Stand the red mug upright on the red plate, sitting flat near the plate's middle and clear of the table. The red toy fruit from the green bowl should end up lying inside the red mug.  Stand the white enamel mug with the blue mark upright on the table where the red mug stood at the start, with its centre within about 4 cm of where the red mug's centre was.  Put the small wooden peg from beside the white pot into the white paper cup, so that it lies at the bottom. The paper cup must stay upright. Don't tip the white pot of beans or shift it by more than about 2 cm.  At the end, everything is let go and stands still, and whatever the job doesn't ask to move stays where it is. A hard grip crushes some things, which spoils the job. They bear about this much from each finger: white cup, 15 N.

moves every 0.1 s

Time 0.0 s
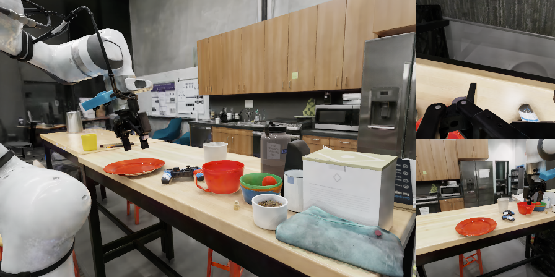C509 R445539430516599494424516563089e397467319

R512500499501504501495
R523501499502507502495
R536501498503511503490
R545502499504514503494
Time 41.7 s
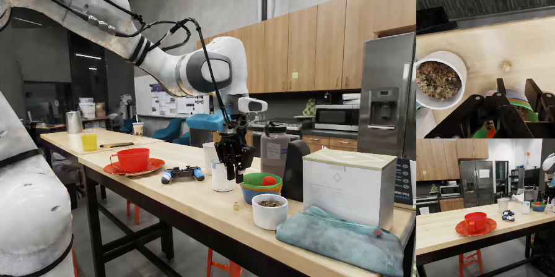C509 R515555405503600501443500582031e415458342

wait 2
R500510502
R500519502
R500527502
R501530502
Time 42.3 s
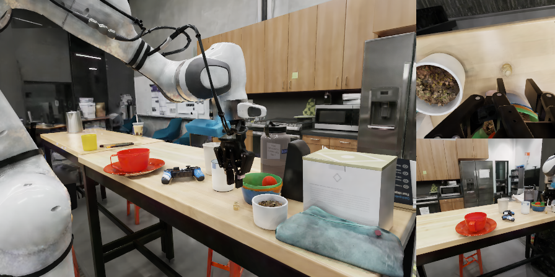C509 R515559405503600502443500582031e416458342

R502528502
R502520503
R503516503
R503513503
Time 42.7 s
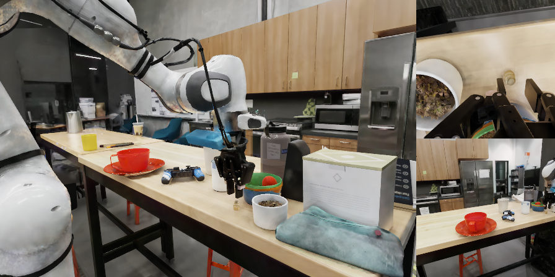C509 R515565405503600502443500582031e418458344

R503513503
R502513503
R502513503
R502513503
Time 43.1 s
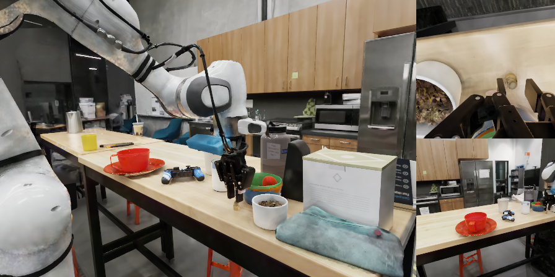C509 R515568406503600502443501582031e419458344

R502511503
R502508503
R502506503
R502504503
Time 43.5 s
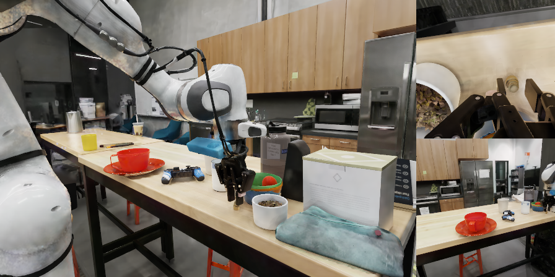C509 R515570406503600501443501582031e420458345

R502503503
R502503502500500501469
R502503503500500501469
R502502502500500501473
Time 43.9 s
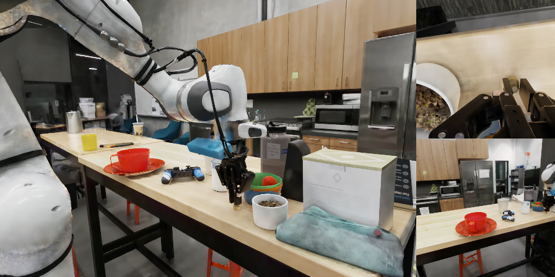C509 R515570406503600501443501582015e420458345

R502502503500500500482
R502500502500500500489
R501500502500500500489
R501500501500500500489
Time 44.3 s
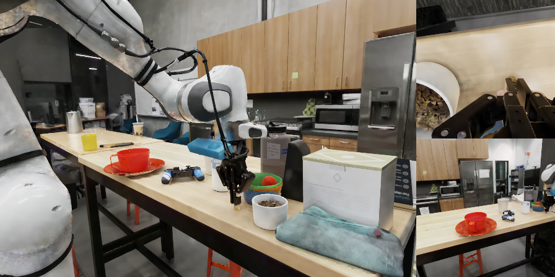C509 R515571406503600501443501582011e420458345

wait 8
R499488500
R499476500
R498462499
R495452498
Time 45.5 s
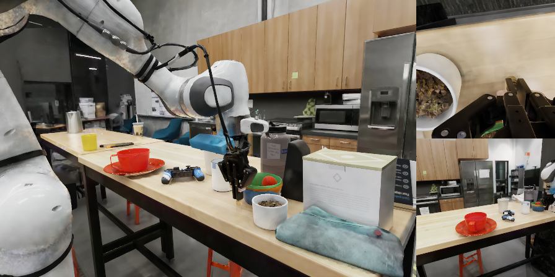C509 R517566407504600502443501582011e420458345

R492445499499501502490
R490443500
R488445506499502502490
R488449512499503502490
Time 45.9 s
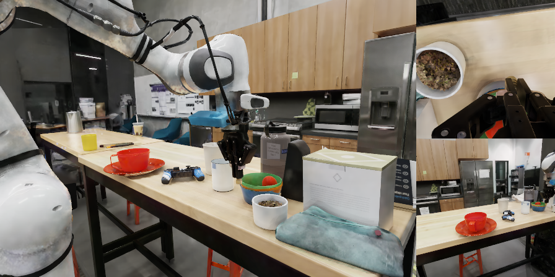C509 R517551408504600502443501582011e417458342

R486455521499504502490
R486460528499504502490
R486468535499504503490
R487475539498504503490
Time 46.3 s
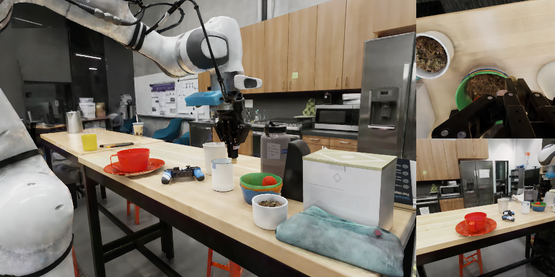C509 R515540417505600503443500582011e416458343

R488482542498505503490
R490486543498505503490
R490488544498505504490
R491488544498505504490
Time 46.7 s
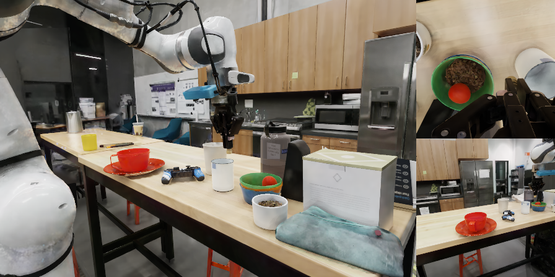C509 R513537430504600503445500584011e420458348

R491489545498505504490
R491490545497504503490
R491491545497504503490
R490492545497504503490
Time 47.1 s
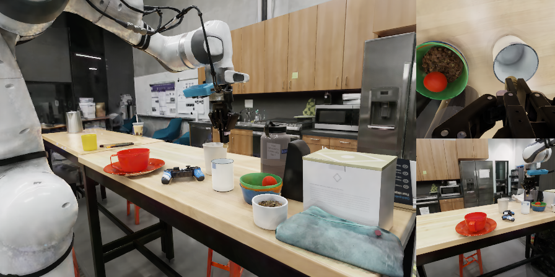C509 R511535444504600502446500584011e426458355

R491493545498505504490
R491493545498505504490
R491494545498505504490
R491495545498505503490
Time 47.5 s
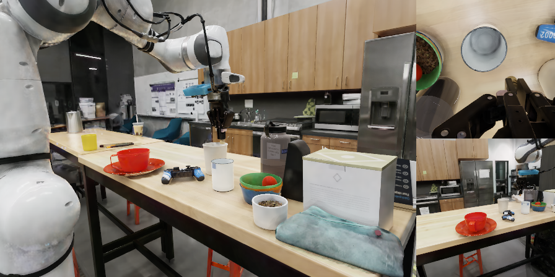C509 R509535458503600502448500585011e431460363

R491496545498504503490
R491497545497504503490
R492497545497504503490
R493497544497505503490
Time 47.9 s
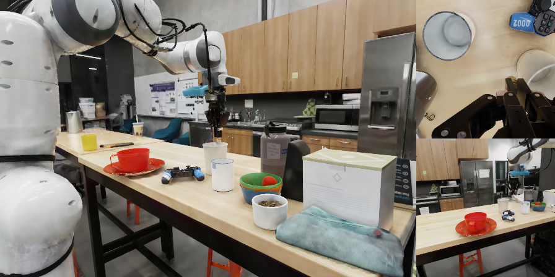C509 R507535473502600502449499586011e437463372

R496497530497504502490
R497497526497504501490
R497497523497504501490
R497496521497504501490
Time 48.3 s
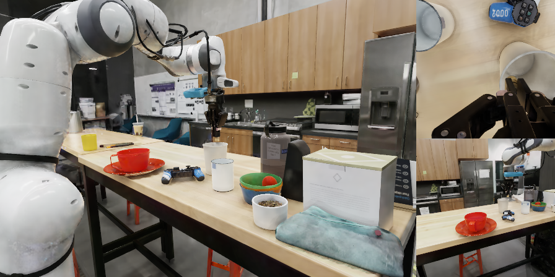C509 R506536482500600503450498587011e441466379

R497495515496503501490
R498495512496503500490
R499495510496503500490
R499495508496503499490
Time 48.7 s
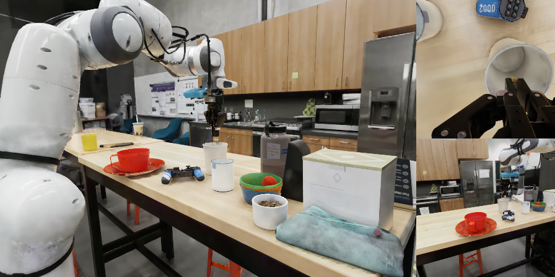C509 R505537488499600502450497587011e443469383

R499495507496503499490
R499496505497503499490
R499496504497503500490
R499496504496503500490
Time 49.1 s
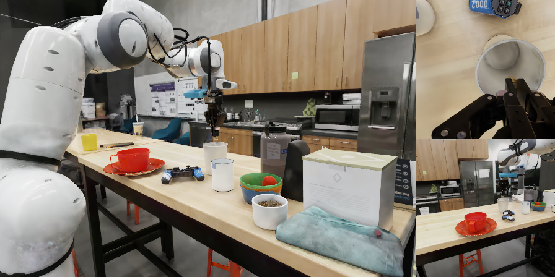C509 R505537491499600503451497587011e444470386

R499495502496503500490
R499495500496503499490
R499495497497503499490
R499494495497503499490
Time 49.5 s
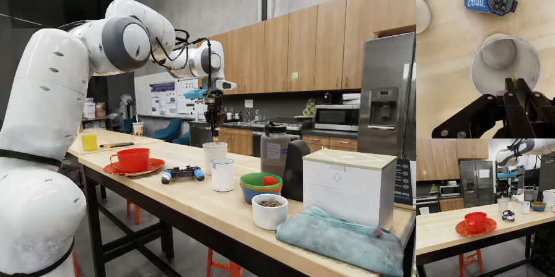C509 R505538493499600502451498587011e445472387

R499494494497503499490
R499494493497502499490
R499495494497502500490
R499496496
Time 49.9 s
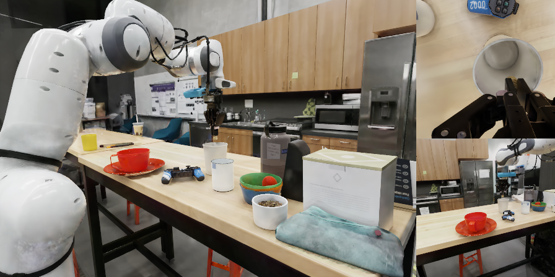C509 R504536492500600500453500588011e445472387

R500498497
hold
hold
hold
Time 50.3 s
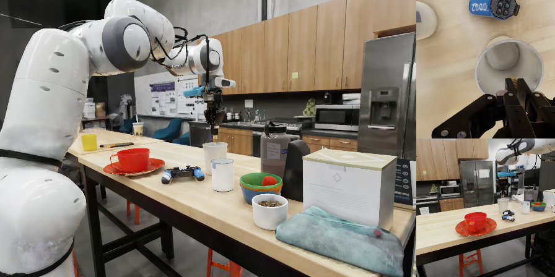C509 R504536491500600499453501588011e445472387

hold
hold
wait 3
R500510501
R500520501
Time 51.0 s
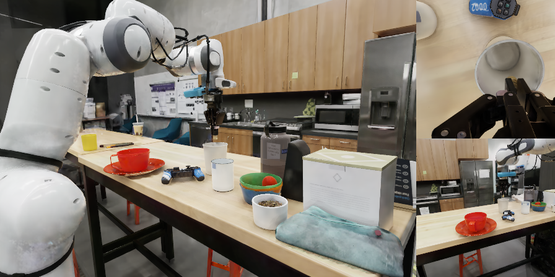C509 R504537491499600499453501588011e446472388

R500531501
R500538501
R500531501
R500528500
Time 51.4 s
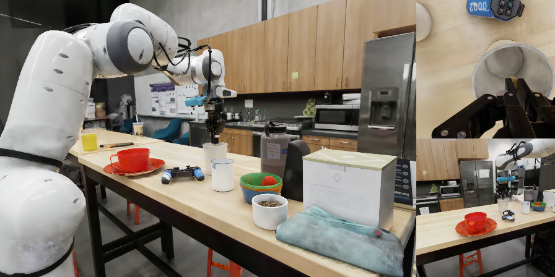C509 R504546492498600497453501588011e446473389

R500524500502500498490
R501522500503500498490
R501518499503500498490
R501517499502500498490
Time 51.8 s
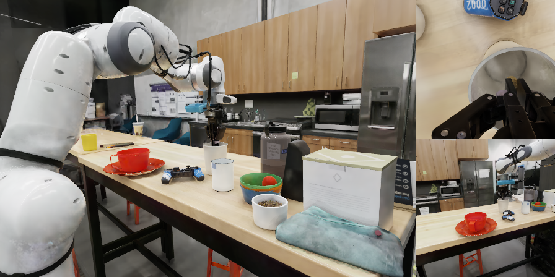C509 R504551492498600498453501588011e447473389

R501515499
R501514499
R501514500502500498490
R501513500502500498490
